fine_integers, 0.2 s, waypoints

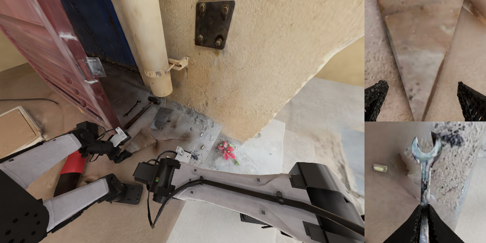R 99 52 365, 28 -3 -96, -25 -97 -4, 11. L 190 358 338, 30 -27 -91, -61 -79 4, 94. Camera 24 6 865, 58 10 -81, 10 -99 -5
9895,5225,36472,-30749,4075,-4481,1120,19032,35751,33800,27663,-9323,5620,9400

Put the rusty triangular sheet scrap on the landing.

9515,5691,34445,-30884,4131,-4868,0,20116,35346,32210,27821,-9095,5610,9400
